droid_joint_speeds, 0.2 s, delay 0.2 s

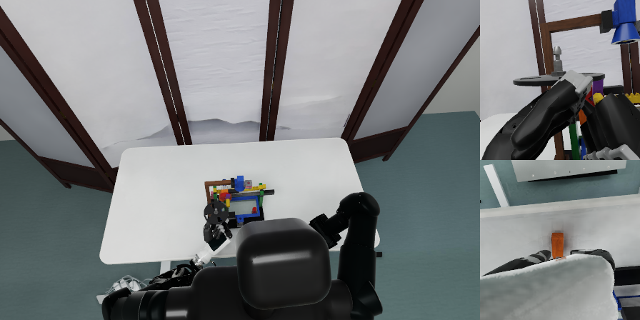R joints 86 -18 -42 111 -133 -5 -33, 289 -36 32, 26 -3 -97, 8 100 -1, 24, tips -18 140 185, -13 180 189, -25 143 149, -46 148 144, -68 151 138. L joints -9 29 -24 -91 -85 -36 35, 346 122 178, 93 15 34, 20 -97 -13, 15, tips 45 121 189, 45 179 194, 49 130 149, 69 134 140, 89 138 129. Camera -104 41 1182, 57 -2 -82, -4 -100 -1

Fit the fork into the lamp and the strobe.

[-0.07, 0.03, 0.00, -0.08, -0.04, -0.02, 0.00, 0.67, 0.000, 0.000, 0.000, 0.000, 0.000, 0.000, 0.000, 0.000, 0.000, 0.000, 0.000, 0.000, 0.000, 0.000, 0.000, 0.00, 0.00, 0.00, 0.00, 0.00, 0.00, 0.00, 1.00, 0.000, 0.000, 0.000, 0.000, 0.000, 0.000, 0.000, 0.000, 0.000, 0.000, 0.000, 0.000, 0.000, 0.000, 0.000]
